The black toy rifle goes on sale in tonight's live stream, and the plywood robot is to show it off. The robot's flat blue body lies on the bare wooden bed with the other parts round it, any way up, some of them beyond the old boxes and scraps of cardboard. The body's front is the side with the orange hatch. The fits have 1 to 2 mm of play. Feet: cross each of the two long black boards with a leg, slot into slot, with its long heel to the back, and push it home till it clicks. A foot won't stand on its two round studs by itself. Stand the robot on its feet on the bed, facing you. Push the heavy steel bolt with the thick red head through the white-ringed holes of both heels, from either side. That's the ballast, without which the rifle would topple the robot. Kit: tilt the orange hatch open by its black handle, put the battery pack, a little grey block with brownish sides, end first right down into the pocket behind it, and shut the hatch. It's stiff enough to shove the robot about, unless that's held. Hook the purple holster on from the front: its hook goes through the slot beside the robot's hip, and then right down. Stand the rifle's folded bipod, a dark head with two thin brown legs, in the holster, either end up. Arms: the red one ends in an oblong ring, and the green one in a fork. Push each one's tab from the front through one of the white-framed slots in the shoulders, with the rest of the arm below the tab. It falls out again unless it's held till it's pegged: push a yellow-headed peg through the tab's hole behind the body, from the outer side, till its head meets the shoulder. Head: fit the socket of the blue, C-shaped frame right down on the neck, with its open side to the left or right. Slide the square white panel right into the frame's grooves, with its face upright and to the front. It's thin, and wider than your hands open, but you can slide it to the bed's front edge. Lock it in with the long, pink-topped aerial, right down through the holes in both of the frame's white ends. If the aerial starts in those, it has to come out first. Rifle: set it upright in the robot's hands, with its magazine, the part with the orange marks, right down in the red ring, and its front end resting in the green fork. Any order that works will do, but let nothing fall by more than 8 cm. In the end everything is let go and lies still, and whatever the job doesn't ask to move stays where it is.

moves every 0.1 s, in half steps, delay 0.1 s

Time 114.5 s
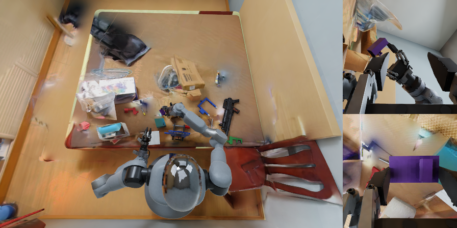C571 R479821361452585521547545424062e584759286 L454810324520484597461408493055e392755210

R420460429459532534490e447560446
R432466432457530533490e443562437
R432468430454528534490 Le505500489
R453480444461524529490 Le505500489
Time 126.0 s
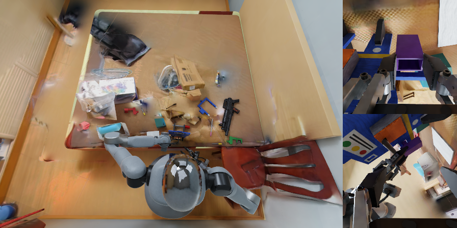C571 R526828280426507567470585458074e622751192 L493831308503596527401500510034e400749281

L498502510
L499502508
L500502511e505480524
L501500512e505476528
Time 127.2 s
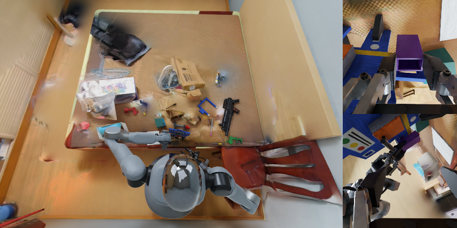C571 R526828280426507567470585458074e622751192 L493832312503596528401500510034e401742289

hold
hold
hold
hold
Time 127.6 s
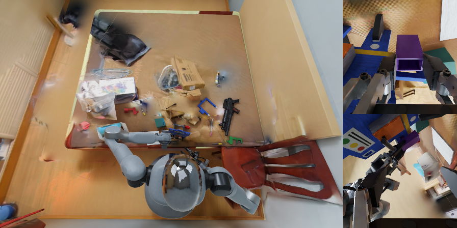C571 R526828280426507567470585458074e622751192 L493832312503596528401500510034e402742289

L496502485
L494502473
L496502479
L497500492
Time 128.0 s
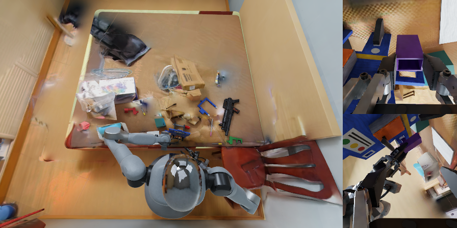C571 R526828280426507567470585458074e622751192 L493832309503596528401500510034e401743289

hold
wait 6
L497498501498506504490
L497496503496512505490
L498494505496512505490
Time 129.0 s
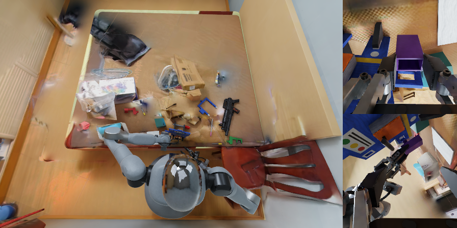C571 R526828280426507567470585458074e622751192 L492832309502596527401498513034e401742289

L498494505496512505490e505472524
L498496504497506503490e504476521
L501496507
hold
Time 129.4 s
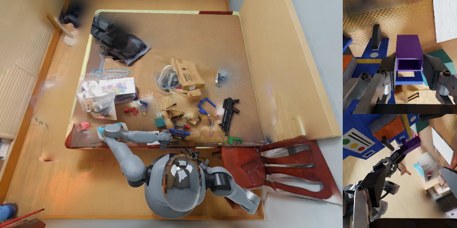C571 R526828280426507567470585458074e622751192 L491831309501597524402496519034e401738292

hold
hold
L505500504
L508500508501502498490
L506500511
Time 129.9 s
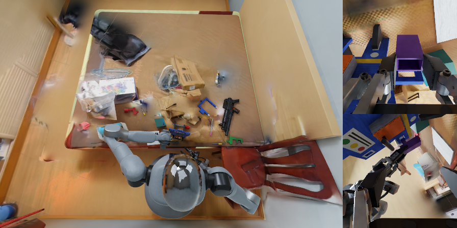C571 R526828280426507567470585458074e622751192 L492831309501597524402497519034e402738292

L502500510e506482516
L502498510e506478520
L503498512
L503500512
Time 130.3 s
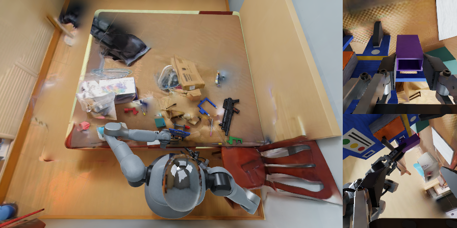C571 R526828280426507567470585458074e622751192 L493831311502597524402497520034e402736295

L501500512
L503500512
L505498513e508480517
L505498513e509478519
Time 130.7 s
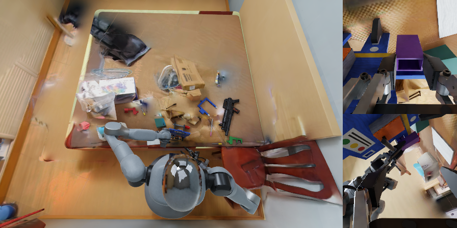C571 R526828280426507567470585458074e622751192 L493831313502597524402497520034e403735296

L504498515
L504498511
L502502505
L504508502
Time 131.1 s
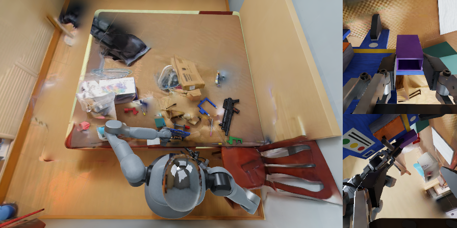C571 R526828280426507567470585458074e622751192 L493831315502597524402497520034e404732298

L502510501e508490512
L502512501e508488512
L502510501
L502510501
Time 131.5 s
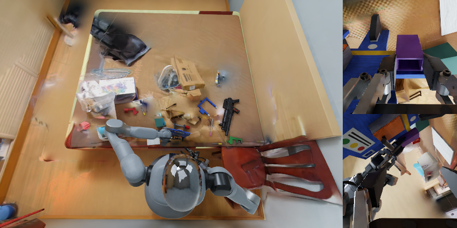C571 R526828280426507567470585458074e622751192 L493833315502597524402497520034e405731299

L502508501
L502506501
hold
L500500500
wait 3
L500500500500500500514
L500500500500500500514
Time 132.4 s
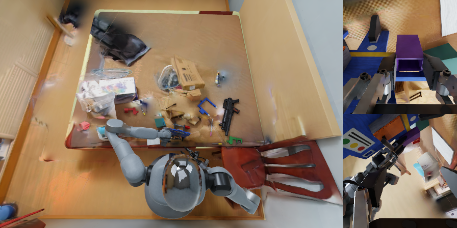C571 R526828280426507567470585458074e622751192 L493834315502597524402497520034e405731299

L500500500500500500512
hold
hold
hold
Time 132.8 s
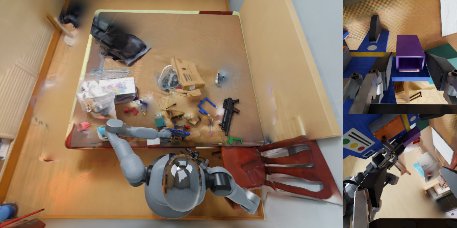C571 R526828280426507567470585458074e623750192 L493834315502597524402497520046e405731299

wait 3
R518492499 L500482496
R536486498 L500464491
R574472496 L485438489
R599458494 L470424489
R608446518507496490500 L428428499
